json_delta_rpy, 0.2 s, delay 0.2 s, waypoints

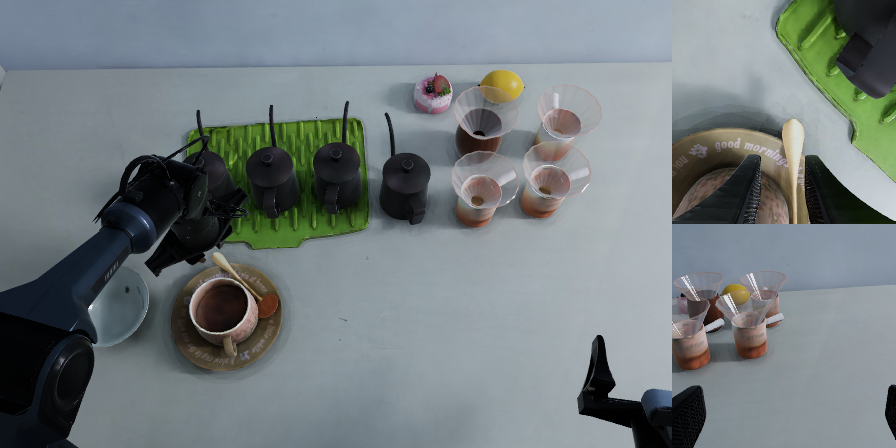R 180 -318 170, 97 -9 -23, -10 -100 0, 100. L 339 248 86, 8 9 -99, 73 -69 -1, 25. Camera -1 6 862, 44 6 -90, 5 -100 -4

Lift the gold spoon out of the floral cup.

{"left": {"position": {"x": 10.7, "y": 1.5, "z": -33.1}, "rotation": {"roll": -3.6, "pitch": 3.5, "yaw": 1.5}, "grip": 0.24}}
